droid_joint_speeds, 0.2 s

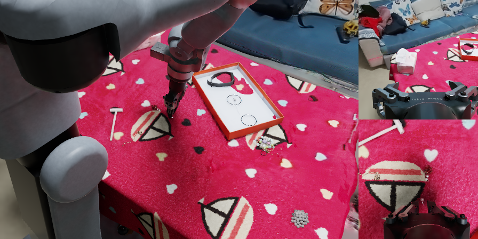R joints 23 81 -111 87 60 -25 -20, 382 -12 18, -5 17 -99, 96 26 0, 18. L joints 129 -72 -75 -136 -27 31 30, 302 355 241, 79 -18 -58, -25 -97 -4, 102. Camera -142 -528 780, 50 46 -73, 67 -74 0

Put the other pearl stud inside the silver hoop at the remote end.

[-0.08, -0.05, 0.08, -0.02, -0.12, -0.06, -0.03, 0.82, 0.00, 0.00, 0.00, 0.00, 0.00, 0.00, 0.00, 0.00]
